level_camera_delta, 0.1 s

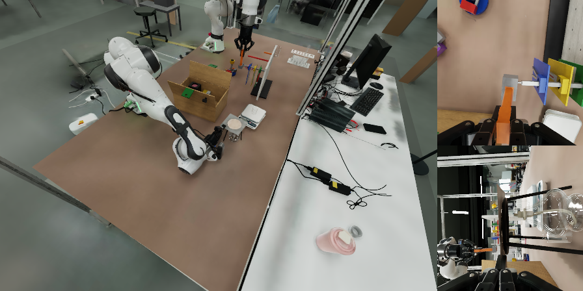R 78 751 688, 55 -1 84, 0 100 1, 2. L 198 570 1192, -1 100 -9, 95 -2 -32, 15. Camera 868, 5 81 59, 100 -7 0

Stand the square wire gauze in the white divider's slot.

R500500500500500500498 L486498507501498503485
